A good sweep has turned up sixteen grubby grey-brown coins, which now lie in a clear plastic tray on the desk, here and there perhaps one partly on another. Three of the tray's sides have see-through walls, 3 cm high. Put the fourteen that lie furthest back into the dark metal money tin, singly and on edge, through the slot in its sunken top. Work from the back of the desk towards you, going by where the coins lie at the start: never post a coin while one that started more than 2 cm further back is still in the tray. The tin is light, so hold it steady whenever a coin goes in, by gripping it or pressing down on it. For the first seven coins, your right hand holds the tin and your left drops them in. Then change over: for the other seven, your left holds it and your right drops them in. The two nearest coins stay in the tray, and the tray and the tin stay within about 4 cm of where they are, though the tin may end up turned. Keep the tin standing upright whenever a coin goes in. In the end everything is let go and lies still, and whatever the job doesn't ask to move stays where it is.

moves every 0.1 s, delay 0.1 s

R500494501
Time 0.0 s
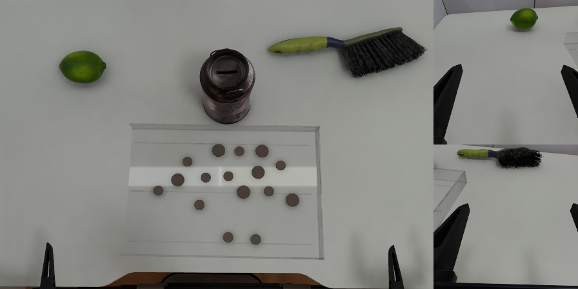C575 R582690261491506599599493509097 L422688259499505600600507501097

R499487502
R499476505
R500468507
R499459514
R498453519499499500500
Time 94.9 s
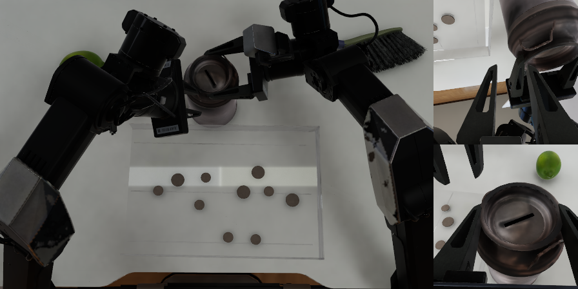C575 R496682329404525489489499599070 L492677313543588522494479598030

L504508485507512513500
L504513485507511514500
L505515485507510515500
L506515486508508515500
L507516487509508515500
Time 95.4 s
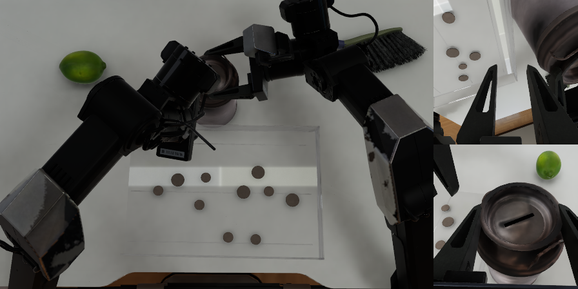C575 R496682329404525489489499599070 L492684307521594526517470594030

L507518487509509515500
L506518488508509514500
L506517488508510514500
L505517489507512514500
L505518490505513514500
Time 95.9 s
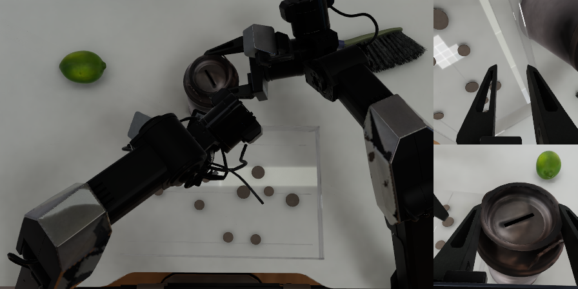C575 R496682329404525489489499599070 L494694302500593538541466584030

L504518491504512514500
L504519491503512514500
L504520491502513515500
L503519492502512516500
L502518492503511516500
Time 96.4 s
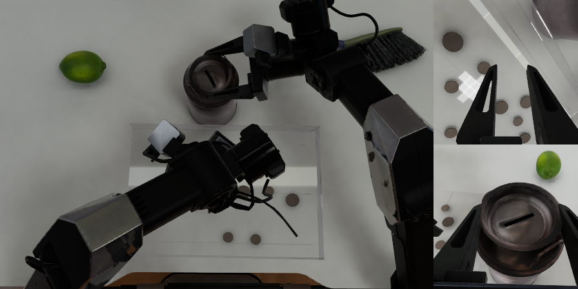C575 R496682329404525489489499599070 L495701298484588545566476571030

L501518491503511516500
L501517490504510516500
L502516491505510516500
L502511493503507510500
L502511494502505508500
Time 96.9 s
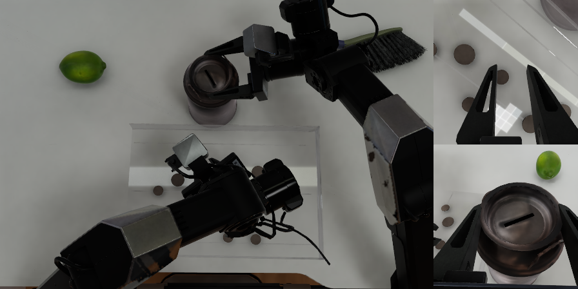C575 R496682329404525489489499599070 L495708295470579553581491559030

L501508496503505508500
L502508495503505508500
L502509495503505506500
L502509497502503504500
L502508498501502502500
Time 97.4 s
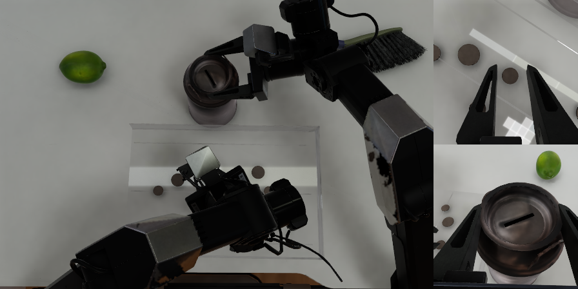C575 R496682329404525489489499599070 L494711293465573559585498553030

L502508498501502502500
L502505499
L502502499
hold
hold
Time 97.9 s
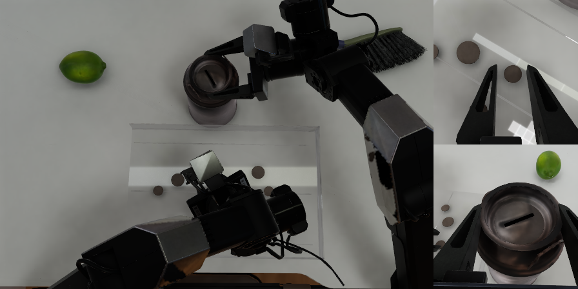C575 R496682329404525489489499599070 L494714293463571560586501552030

hold
hold
hold
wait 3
L500504500
L500507500
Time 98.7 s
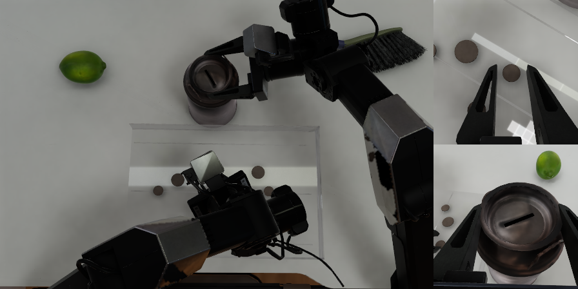C575 R496682329404525489489499599070 L495714293464571561586500551030

L500508500
L500506500
L500506500
L499507500
L499506500
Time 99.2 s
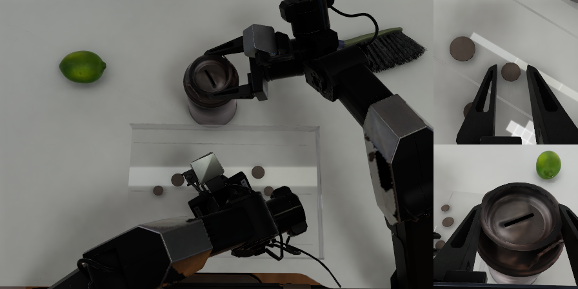C575 R496682329404525489489499599070 L495717293465571561586499551030

L499503500
hold
hold
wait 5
L500501500500500500480
L500501500500500500480
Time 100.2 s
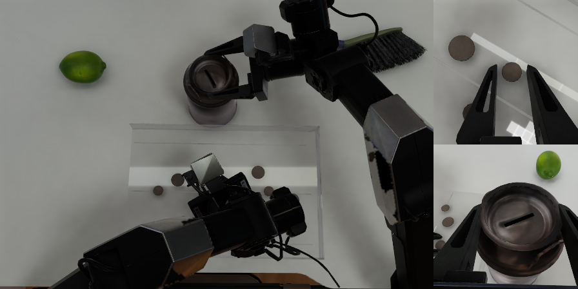C575 R496682329404525489489499599070 L495717293464571561586499551022

L500501500500500500488
L500501500500500500493
L500501500500500500493
L500501500500500500493
L500495500499499499490
L501489500
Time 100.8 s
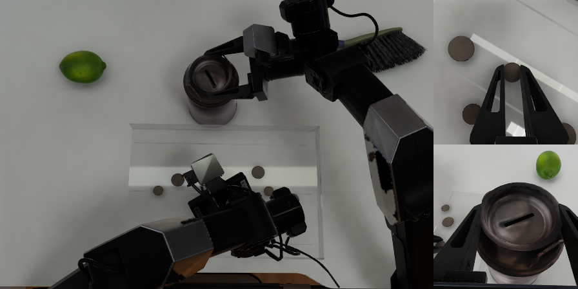C575 R496682329404525489489499599070 L495717293464571561586499551017

L500480503498495493490
L500472507498491486490
L499469510498488483490
L498469511499488482490
L498472510499488482490
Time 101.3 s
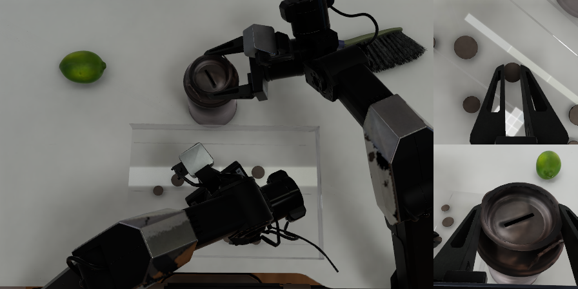C575 R496682329404525489489499599070 L495710294470580551577488563017

L498473510498488482490
L498472511498488482490
L497472512499487482490
L497471512499487482490
L496471512499487482490
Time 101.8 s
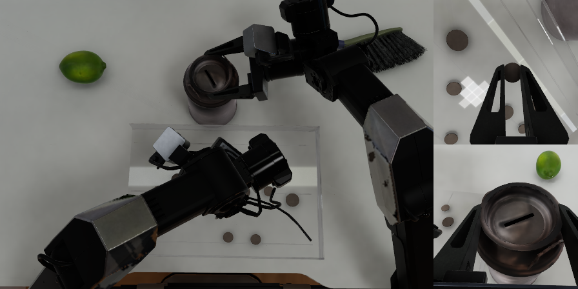C575 R496682329404525489489499599070 L494701298485590542556473578017

L496471514499487483490
L495471514498488483490
L495471514498488483490
L494471514499487483490
L494470515499488483490
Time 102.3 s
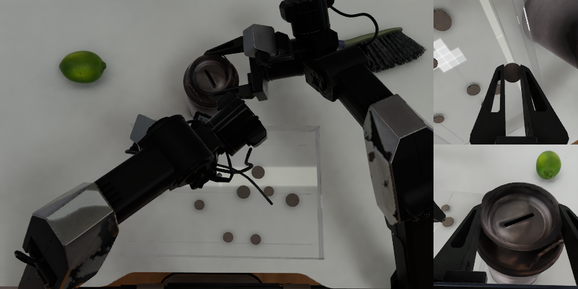C575 R496682329404525489489499599070 L494692303501594535532466588017

L494471514498488482490
L494472515498488482490
L495473515498488483490
L496475515498488483490
L496478515498488484490
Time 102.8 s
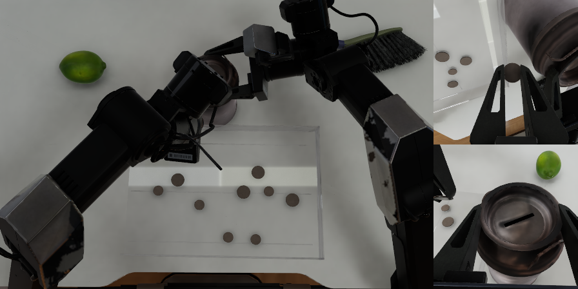C575 R496682329404525489489499599070 L493681309525592531501468595017

L496481516498487484490
L498482516498487484490
L497485516497487485490
L497487516496487486490
L497490517495486486490
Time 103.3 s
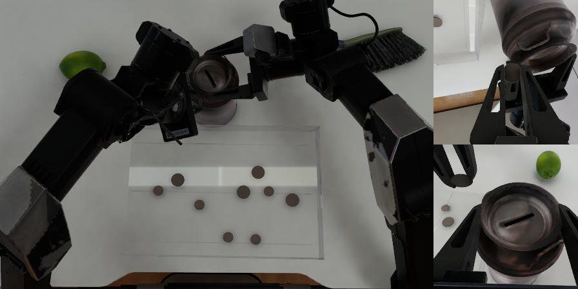C575 R496682329404525489489499599070 L493676317542585532472479594017

L499492518494486486490
L500495519494487487490
L501500520494488488490
L500500514497492492490
L500504509498496497490
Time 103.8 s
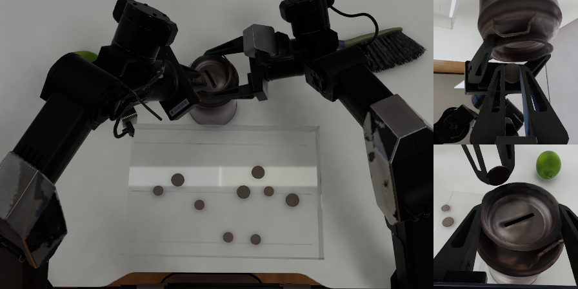C575 R496682329404525489489499599070 L494675325553578534451496587017

L502506505498497499490
L503507506
L502505505499498499490
L501504504
L501504503
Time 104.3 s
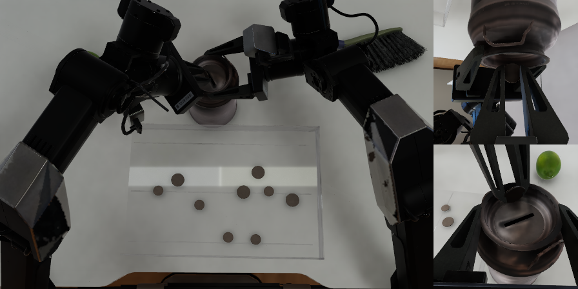C575 R496682329404525489489499599070 L495678327554578533449500586017

L501504503
L502505502
L501502501
hold
L499497500
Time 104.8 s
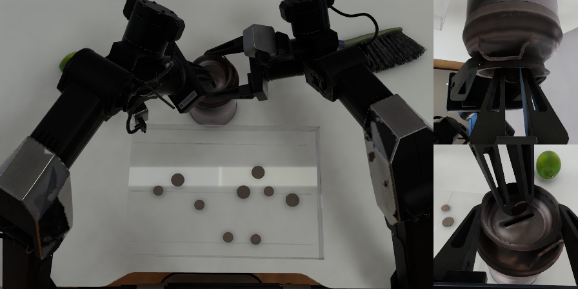C575 R496682329404525489489499599070 L496681328554578533448500586017

L499497500
L499497500
L499497499
L499497499
L500498500
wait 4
L501502500
L502505500
L502506500
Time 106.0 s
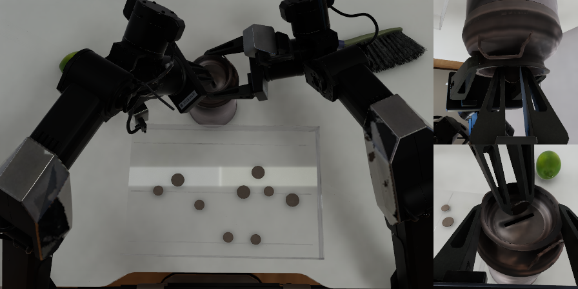C575 R496682329404525489489499599070 L496681328554577533448500585017

L501506500
L500505500
L500505500
L500504500
L500502500
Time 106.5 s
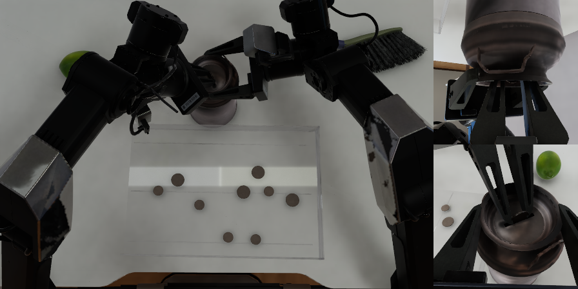C575 R496682329404525489489499599070 L497683328554577533448500585017

hold
hold
hold
hold
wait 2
L500501499500500500514
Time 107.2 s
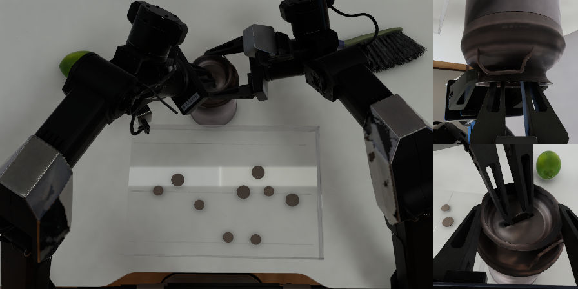C575 R496682329404525489489499599070 L497683329554577533448500585017

L500501499500500500507
hold
hold
hold
hold
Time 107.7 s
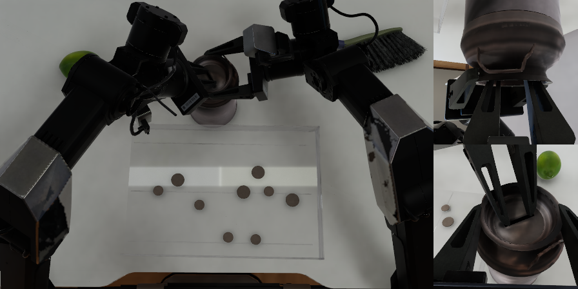C575 R496682329404525489489499599070 L497683328554577534448499585024

hold
L498493499
L496486498500500499500
L495481498
L495478499502499497500
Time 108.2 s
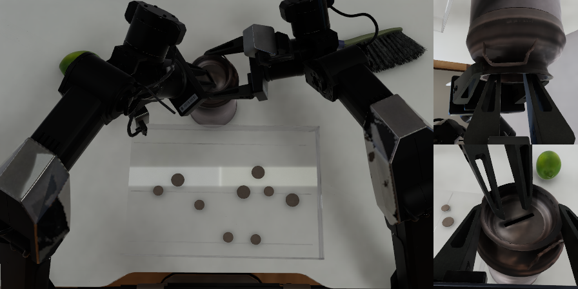C575 R496682329404525489489499599070 L496680327554578532448501586023

L495476501503499497500
L494476500502500497500
L497482502503500498500
L498492503
L500498502
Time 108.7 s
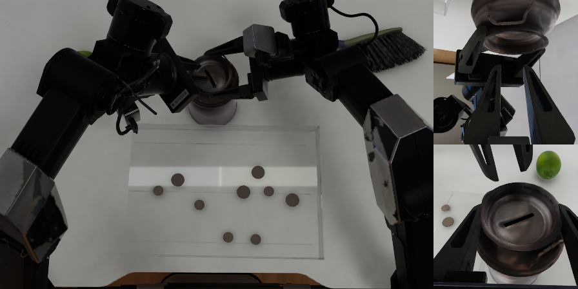C575 R496682329404525489489499599070 L494672326556576534448500585023

L500499502
L500498503
L499498503
L500498502
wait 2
R500500501500500500521
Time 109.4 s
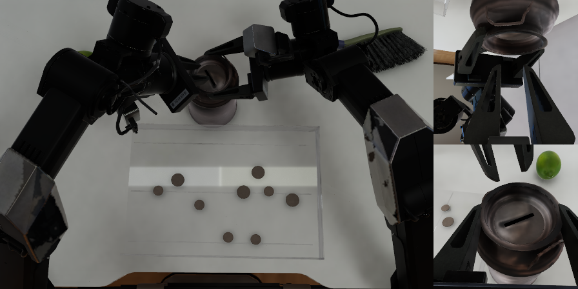C575 R496682329404525489489499599070 L494672326556576534448500585023

R500500501500500500521
R500496499501499501515
R500486498503498502500
R500485498503499502500
R499489500502500502500
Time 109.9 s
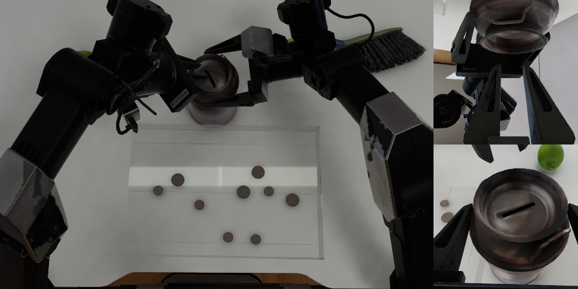C575 R496684329404527489489501599089 L494672326556575535448500585023

R499495500
R504498500 L498499499503503504540
R508496501 L496499499507507508540
R517491503499503498500 L497498498510509511540
R522487504499506496500 L498498496510510512540
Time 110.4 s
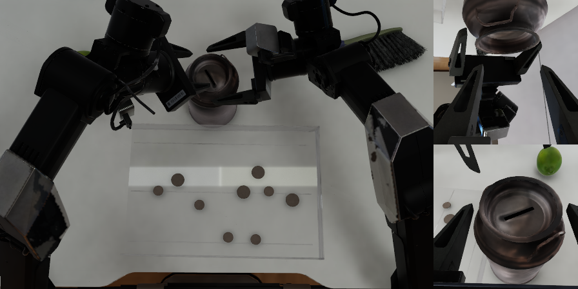C575 R499682329404527489490502599089 L492672327551577538455486588069

R521486502497510494500 L499497495511512511528
R517488500496513492500 L499497496511512511512
R511493496496515492500 L498497496511511511500
R507497495496515493500 L499496495511511510500
R505499492495515494500 L499495495512512510500
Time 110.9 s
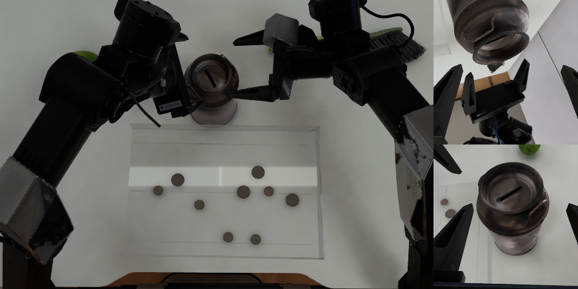C575 R507679330409540509514509599089 L491671327542579544479461590097

R503500492495515495500 L498495495512512510500
R503500491496515495500 L498495495512512509500
R502500491496515496500 L498496494512512509500
R502500490496516497500 L498497494512511510500
R501501489497516497500 L498497493512511510500
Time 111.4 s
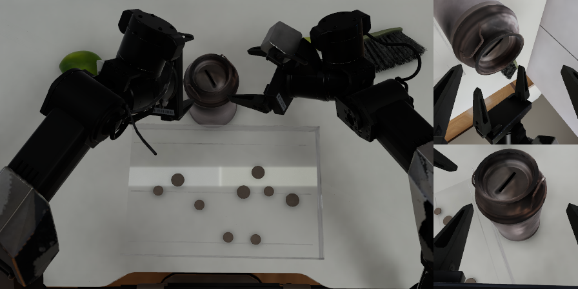C575 R510679328419549531543515589089 L490671326537577553507441581097

R501501488497515497500 L499497494512511510500
R501501487496515497500 L498498494512511510500
R501503487496516497500 L499498495512511511500
R500503487496516497500 L498498496512510512500
R499504486496515496500 L500498497512510511500
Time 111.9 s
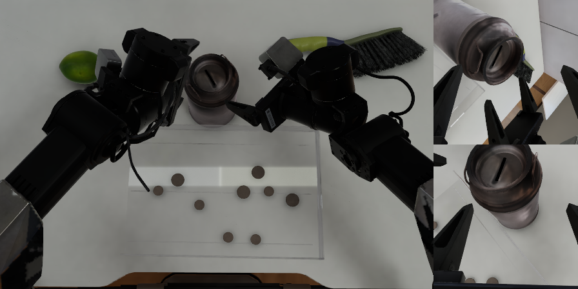C575 R512681323434557550569517571089 L489671326531572562535430563097

R499505486496515496500 L501499497512510512500
R499507485496515496460 L501499498511510512500
R499508484496515496460 L502498499511510512500
R499509483497515495460 L502498500511510512500
R500509484497515495479 L504499500511510512500
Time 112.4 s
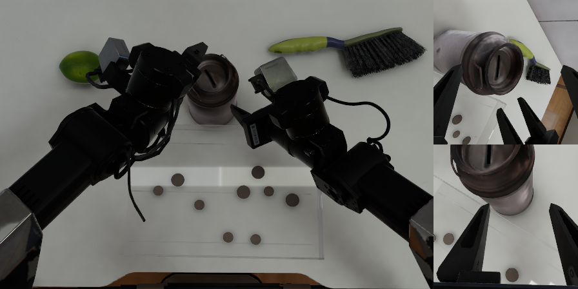C575 R513685318456564563588515546045 L489670327527565571560431540097

R500509484497515496491 L504500500510510512500
R501509484498515496500 L505500499510511512500
R500509484498515496500 L505501499511512512500
R500509484498515497500 L505501499511512511500
R499510485499515497500 L503502497510512510500
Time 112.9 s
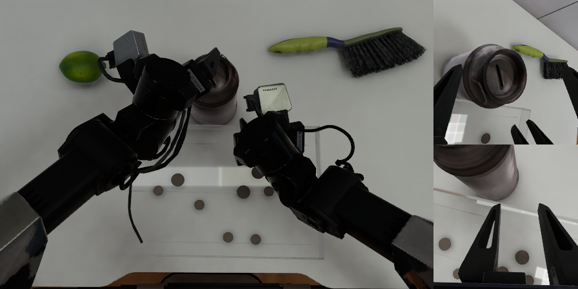C575 R515689311481569569598510517037 L491670329528556578580442513097

R499510485499516497500 L503502496510512510500
R498511486498516497500 L502503494511512510500
R498511487498516497500 L502502493511513509500
R498512487499516497500 L501503491511513509500
R498512487499515497500 L500502491512513509500
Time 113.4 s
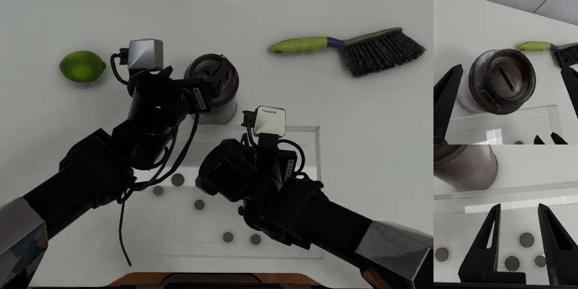C575 R517694304506571570599506485037 L492671327536547581590459484097

R499513488498515498500 L498503489512512508500
R500513489498516498500 L497503488512512508500
R501513489499517497500 L495503487512512508500
R501512489500515496500 L495502488512510507500
R499508493500508497500 L495501491508506505500
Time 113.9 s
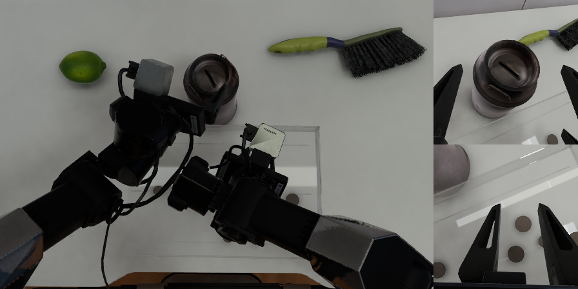C575 R519700298529572563590502457037 L492673323546535582589481458097

R499507495500506498500 L496501491506505504500
R501506496501508499500 L497500492507506504500
R501507496501507499500 L497501492506506503500
R500508496500506498500 L497502493506505503500
R500505497500503499500 L497501495504503502500
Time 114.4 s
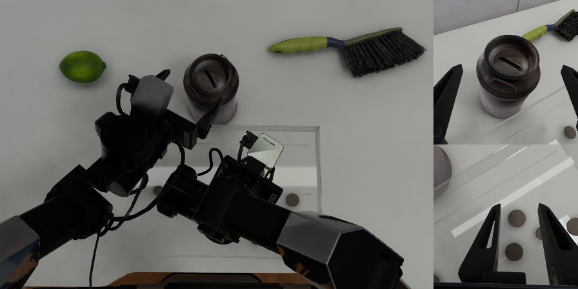C575 R520703296538571559584500446037 L491673320551529581586493449097

R499505499501502499500 L499502496504503502500
R499506498 L500502496505504503500
R499506498500502500500 L500504496504504503500
R499505499 L500504498502502502500
R500502500 L500503499
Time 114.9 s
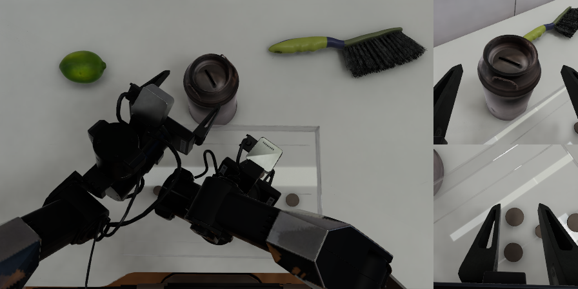C575 R520705295540571558583499444037 L491673319554525581583500445097

L500502499
L500502498
L500502498
L500502499
hold
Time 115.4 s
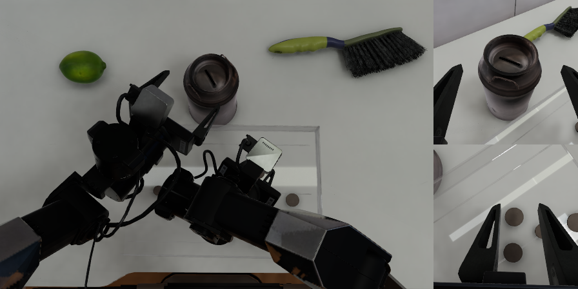C575 R520705295540571558582500443037 L491673319554525581583500445097

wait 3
R498506500 L503504504
R498511500 L506509508
R498519499 L510515514499500500496
R498523498 L513518518
R499521498 L514516521499500501491
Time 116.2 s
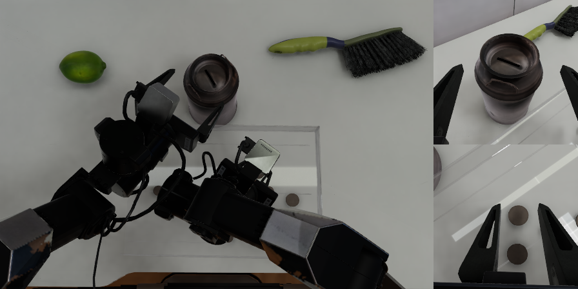C575 R519709296540571558582501443037 L493676322554525580583500444094

R500516498 L514515521499500501493
R501508499 L511512517500499500494
R501503499 L509510514
L505507508
L502503505
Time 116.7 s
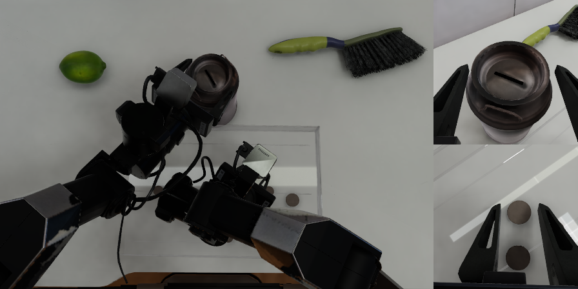C575 R519714295540571558582500443037 L498681329554526580583500444085

L500500502500500500476
L500498502500500500476
L500498502500500500487
L500498502500500500494
L500498502500500500494
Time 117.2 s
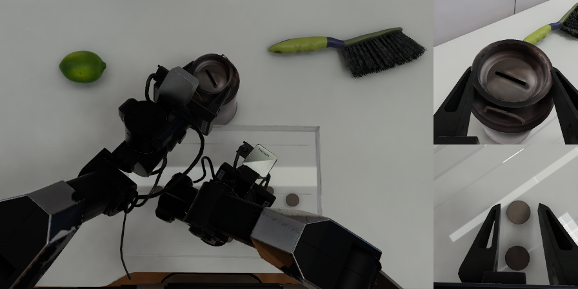C575 R519714295540571558582500443037 L498682329554526580583500444068

L500498501500499500494
L500497500501503500490
L501497499500508500490
L502497500500513499504
L502497501500516499500
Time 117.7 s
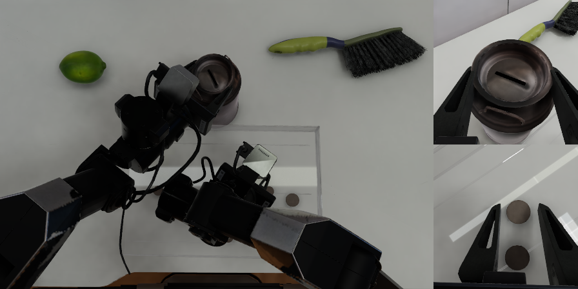C575 R519714295540571558582500443037 L500681329563527573576500435067

L503498502500517500500
L504498503501517500500
L507498503501517499500
L508499503500517500500
L508500503500517500500
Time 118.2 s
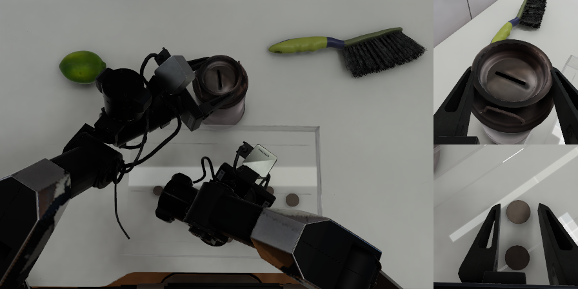C575 R519714295540571558582500443037 L503681328583526548550500413067

L508500503500516500500
L505501504500509500500
L505502504499510500500
L506501500500516500500
L505500502500518500500
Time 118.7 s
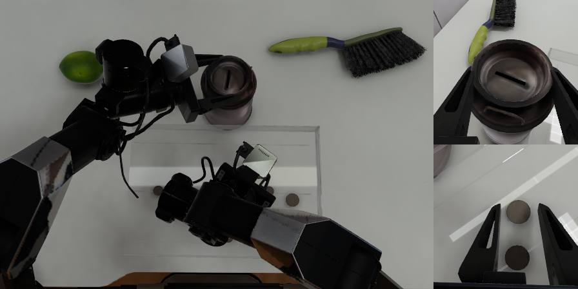C575 R519714295540571558582500443037 L506680327593526525526500403068

L504501503499518500500
L502503504499517500500
L501504503499517500500
L501505503498514501500
L501506504498510501500
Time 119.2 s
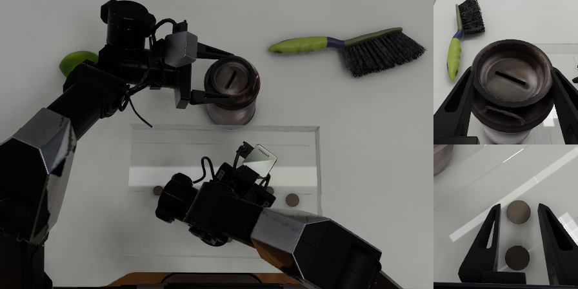C575 R519714295540571558582500443037 L507680327596526496496501400068

L501508504498505500500
L501509503
L501505501
L500501499
L500501499500500500490
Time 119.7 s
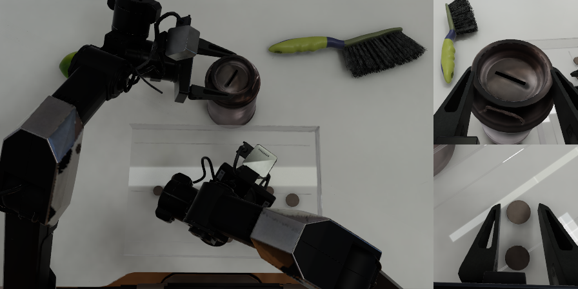C575 R519714295540571558582500443037 L507682328596526492491500400068

L500501499500500500504
hold
hold
R500504500
R499507500
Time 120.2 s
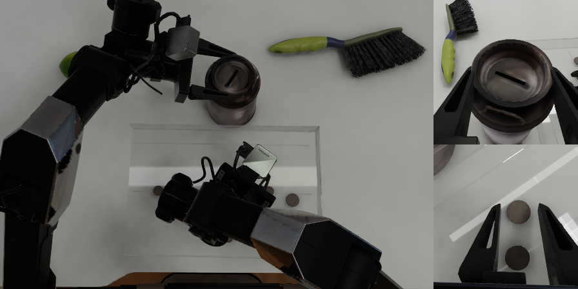C575 R519715295540571558582500443037 L507681328596526492491500400067

R500508500
R500506500
R500506500
R500507500
R501506500
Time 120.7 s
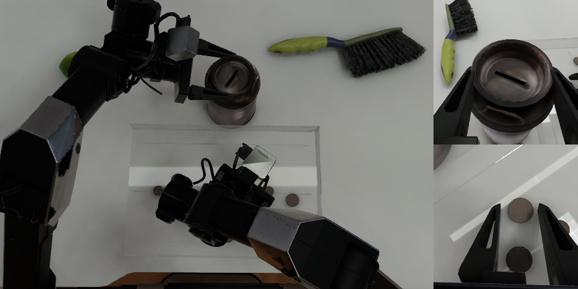C575 R519718295540571558582501443037 L507682328596526492491500400067

R501503500
R501502500
R500502500
R500502500
R501502500
R501502500
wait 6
R500501500500500499479
R500501500500500499479
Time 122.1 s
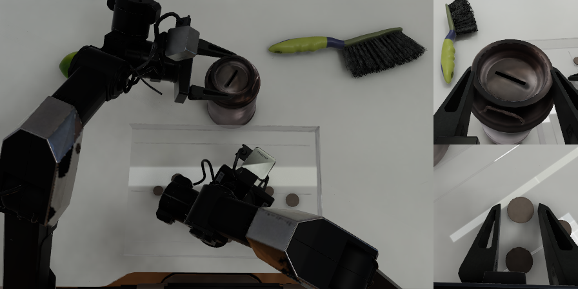C575 R519718295540570559582500443028 L507682328596526492491500400067

R499501500500500500487
R499501500500500500492
R499501500500500500492
R499501500500500500492
R499495500500500501490
R498490501500501502490
R496481503501506507490
